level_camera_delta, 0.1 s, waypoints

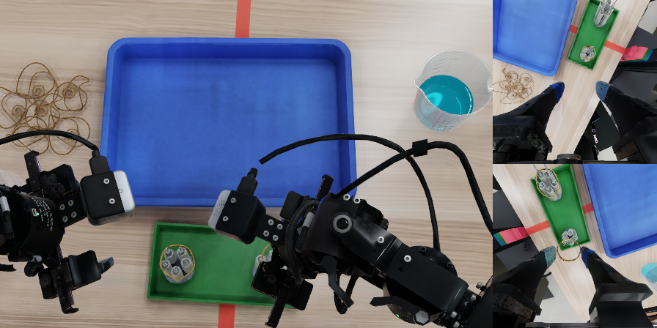R 35 789 157, -24 96 10, 37 -1 93, 41. L -160 746 169, 37 92 12, 31 0 -95, 53. Camera 900, 0 95 32, 100 0 0

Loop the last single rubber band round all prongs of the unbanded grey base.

R490502498500500501496 L491499500499500500501
